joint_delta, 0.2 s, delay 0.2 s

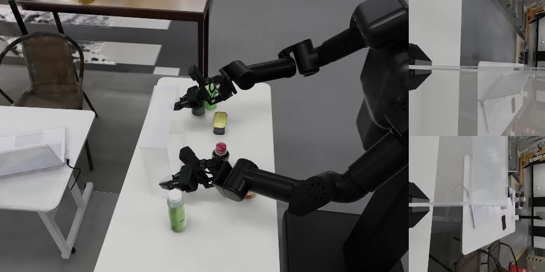R joints -38 -24 39 -73 -48 24 -20, 692 -189 161, 90 10 -43, 10 -99 0, 4. L joints -37 13 -46 -55 47 8 28, 674 134 76, 90 0 -44, 0 -100 0, 4. Camera 461 865 1050, 7 -71 -70, -99 -10 0

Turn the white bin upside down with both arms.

R506515496528521492514498 L492482493553496470481497
